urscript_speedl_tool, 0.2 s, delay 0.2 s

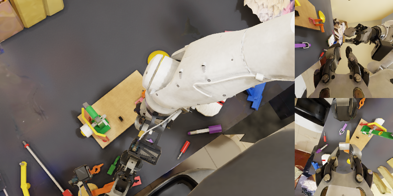R 4 821 153, -18 97 -19, -91 -9 41, 29. L -33 831 75, 40 -1 92, 8 -100 -4, 15. Camera 1001, 0 96 27, 100 0 0

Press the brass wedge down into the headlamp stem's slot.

speedl(in_tool([0.000, 0.000, 0.000, 0.00, 0.00, 0.00]), a=5) # right
rq_move(255) # right
speedl(in_tool([0.002, 0.001, 0.047, 0.00, 0.00, 0.00]), a=5) # left
rq_move(221) # left
